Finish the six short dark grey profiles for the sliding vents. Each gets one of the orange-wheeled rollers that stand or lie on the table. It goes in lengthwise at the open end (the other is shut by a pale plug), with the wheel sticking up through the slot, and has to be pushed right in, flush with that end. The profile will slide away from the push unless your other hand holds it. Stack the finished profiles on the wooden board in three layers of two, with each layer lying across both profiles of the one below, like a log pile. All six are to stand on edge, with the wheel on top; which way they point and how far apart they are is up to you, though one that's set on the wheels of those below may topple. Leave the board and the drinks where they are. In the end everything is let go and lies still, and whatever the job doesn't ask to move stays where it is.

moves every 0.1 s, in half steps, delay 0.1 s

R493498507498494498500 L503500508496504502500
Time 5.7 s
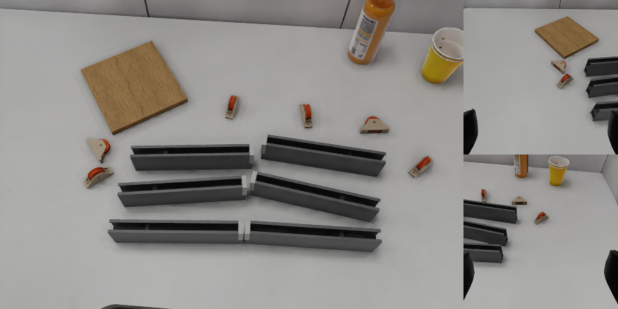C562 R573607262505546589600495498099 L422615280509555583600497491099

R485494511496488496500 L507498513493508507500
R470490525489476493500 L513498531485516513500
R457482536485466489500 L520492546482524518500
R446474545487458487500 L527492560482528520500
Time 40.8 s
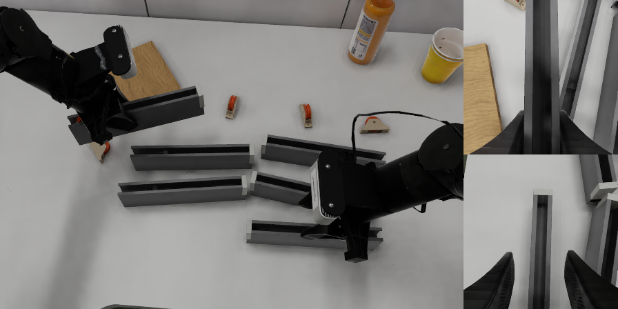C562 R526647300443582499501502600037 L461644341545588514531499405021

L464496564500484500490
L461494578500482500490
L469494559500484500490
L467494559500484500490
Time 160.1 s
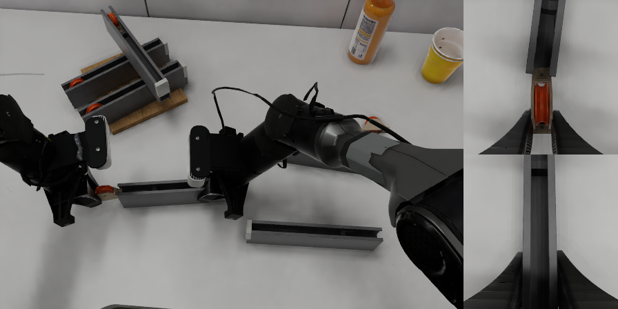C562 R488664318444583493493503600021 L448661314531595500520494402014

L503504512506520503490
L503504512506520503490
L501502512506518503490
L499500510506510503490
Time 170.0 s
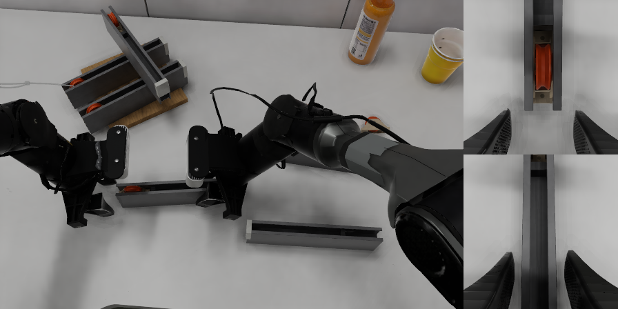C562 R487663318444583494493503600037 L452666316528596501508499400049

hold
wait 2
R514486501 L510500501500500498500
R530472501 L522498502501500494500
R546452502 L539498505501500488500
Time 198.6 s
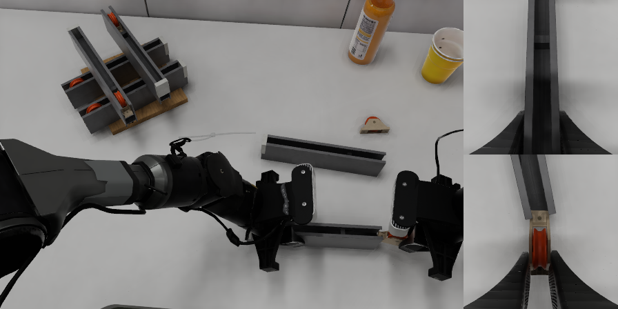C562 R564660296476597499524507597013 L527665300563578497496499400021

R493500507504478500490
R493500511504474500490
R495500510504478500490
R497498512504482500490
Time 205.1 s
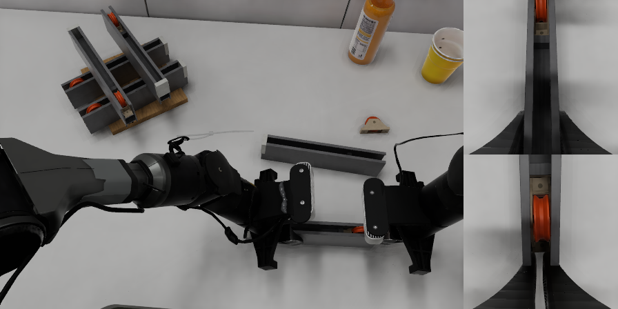C562 R558664299479598498505503600004 L527665301563578497496500400021

R466496501 L505500493
R466496501 L505500491
R466496501 L505500491
R480496500 L507500491
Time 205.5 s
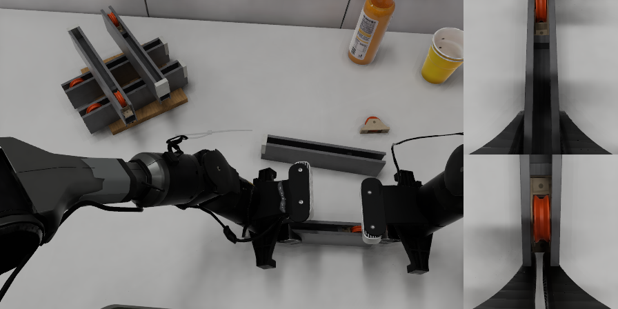C562 R557664299480598498505503600004 L526665301562578497495500400021

R492496499 L507500491
R498496498 L507500491
R498496498 L507500491
R504496498 L507500491
R508496497 L507500491
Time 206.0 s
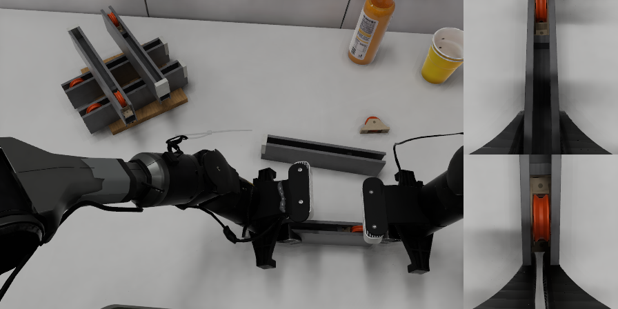C562 R557664299478598498505503600004 L526665301562578498496500400021

R512498497 L505500493
R514498495 L505500493
R518498494 L502500496
R516498495
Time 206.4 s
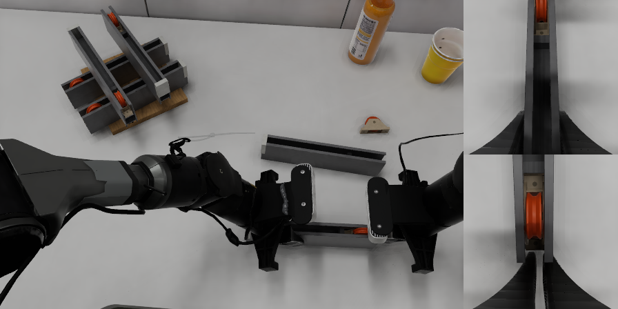C562 R559664300477597499505503600004 L527665300563578497496500400021

R509498493
R505498493
R503498494
R503498494
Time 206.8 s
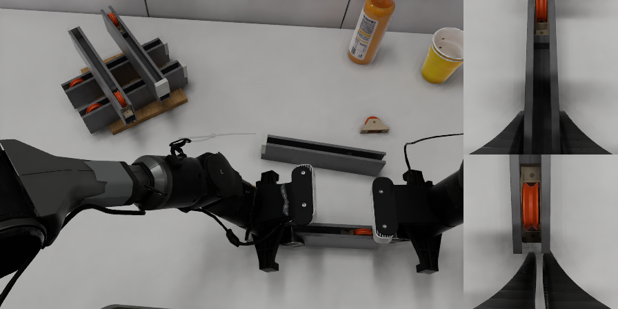C562 R560664300477597499505502600004 L527665300563578497496500400021

R501498494
R501498494
R502498496
R502498496
R502498496
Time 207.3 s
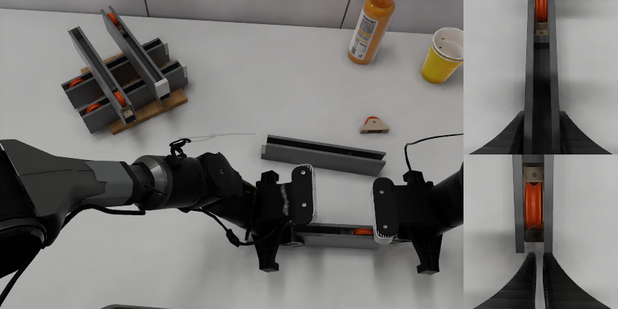C562 R560664299477597498505503600004 L527665300563578497496500400021

hold
hold
hold
hold
hold
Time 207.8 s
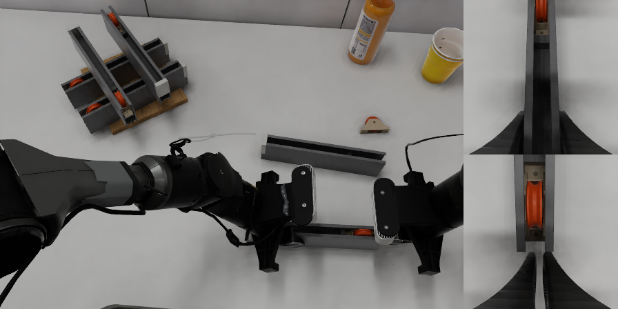C562 R560664299477597498505504600004 L527665300563578497496500400021

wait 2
R516490501
R532480499
R540454500
R541432504502500498500
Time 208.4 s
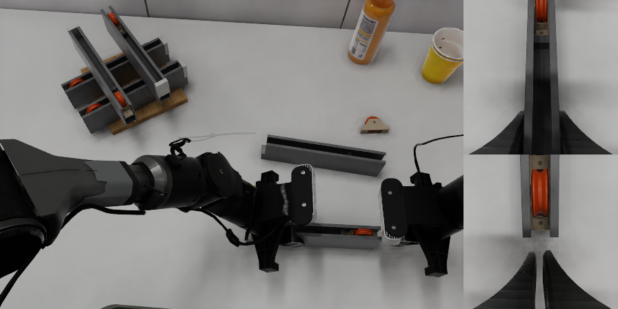C562 R563663298476597497506505600004 L527665300563578497496500400021

R533436507
R519438514502510498500
R508440525502522498500
R502456546502536498500
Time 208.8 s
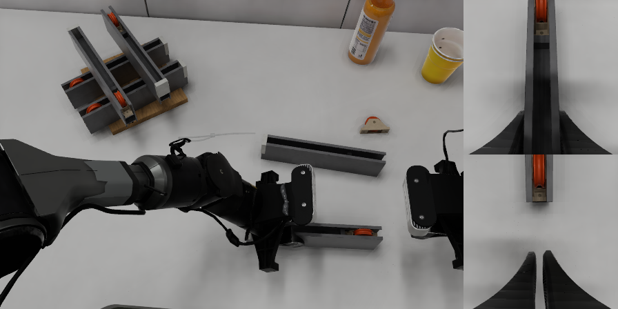C562 R567653299476597498508504600004 L527665300563578497496500400021

R499474560502546496500
R496488569500550496500
R495498573500552496500
R495500577502552498500
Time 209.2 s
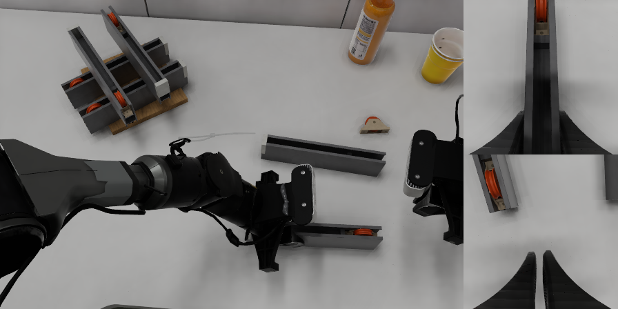C562 R567648306477597502532505595004 L527665300563578497496500400021

R495500579502552496500
R495500581504552496500 L500484500
R495500581504554496500 L500468500
R497500577504550496500 L502440500
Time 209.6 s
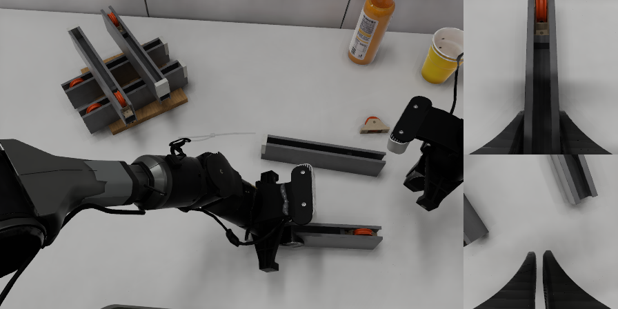C562 R566649317480598507557506582004 L527665300562578497496499400021

R497500573504546498500 L504414502
R495500561504536498500 L506412503
R495500559504536498540 L506408503
R495498561504536496540 L504408502
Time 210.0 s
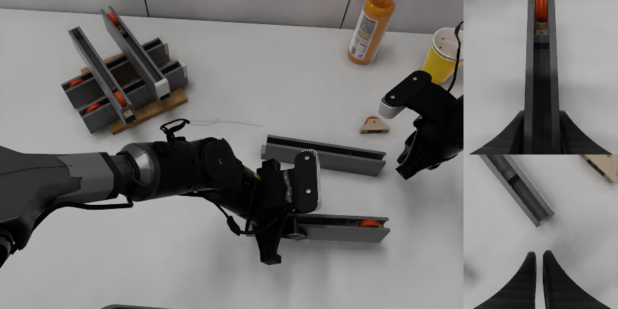C562 R565649326484598510575506565011 L527655300562578496496498400021

R495498559506534495540 L504416500
R495498559506536497527 L504410500
R495498559504536498514 L506406499
R495498557504534498500 L506410499
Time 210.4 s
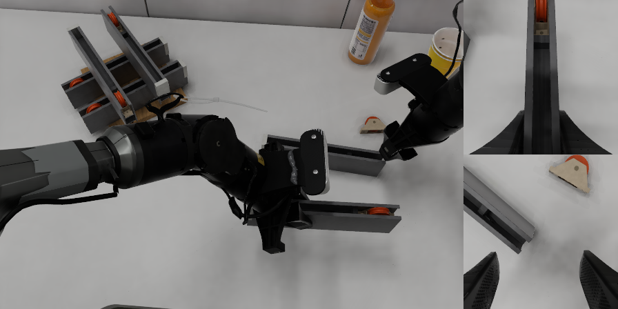C562 R565649333488598513587504550062 L527642300562579495496497400021

R493498561502538498500 L491414515506498497490
R492498565502544498500 L476418528506494497490
R492498549502532498500 L480442526504494498490
R494500543502528498500 L468462541504490496490
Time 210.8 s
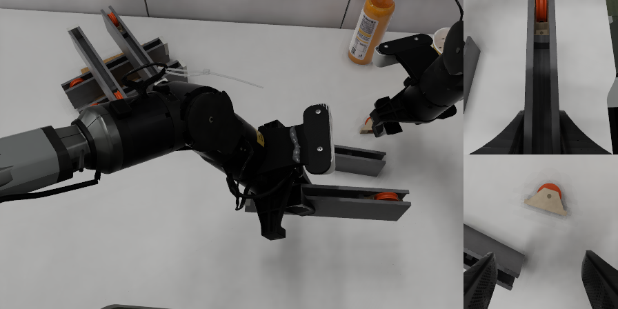C562 R564650342492598516595503530064 L525631301561579495496497400021

R494502541502526498500 L455476554504486496490
R494504547502530498500 L443482561504484498490
R493502535502522498500 L458486546504488498490
R494514525504516498500 L458488544504488498490
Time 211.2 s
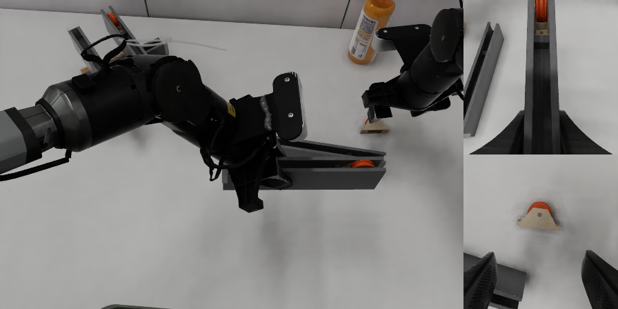C562 R564651348495599516599503515064 L517628310561579500504497400021

R494524521504512498500 L454488546504488496490
R494534523504514498500 L443488555504486496490
R494528521504510498500 L456488546504490498490
R496524518506506497500 L454488548506490497490
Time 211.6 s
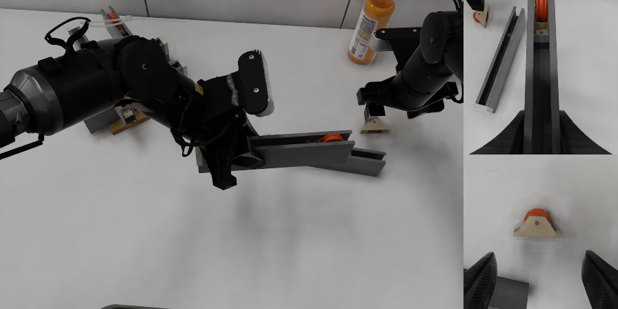C562 R564654349497599515600502507064 L509628317561579504511497401021

R495520516506504497500 L450488551504488498490
R495522514506504497500 L443488557504486498490
R493520513 L456488546504488498490
R493512511 L456488546504490498490
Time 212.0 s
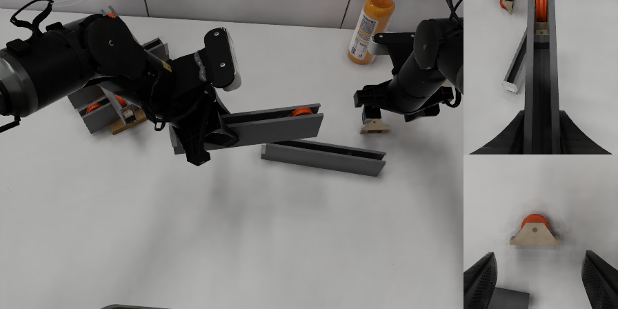C562 R564658350498599515600501504064 L500628325560579509518497402021

R493506511 L450488551504488498490
R495502510 L443488557504488498490
R495502510 L456486550506488497490
R495502512 L457486552506488497490
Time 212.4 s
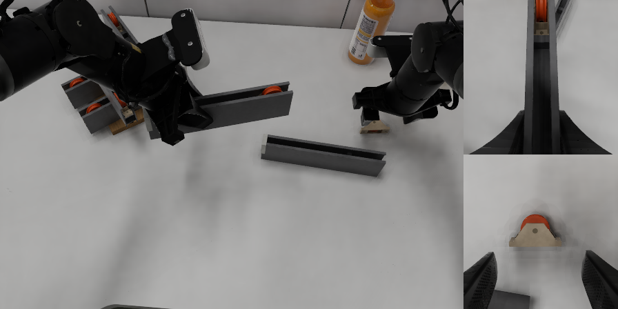C562 R564659350498599515600501504064 L491628333559580512524497403021

R495502512 L455488554504488498490
R495502512 L445490563504488498490
R495502512 L457492552504490498490
R495500512 L457494552504488498490
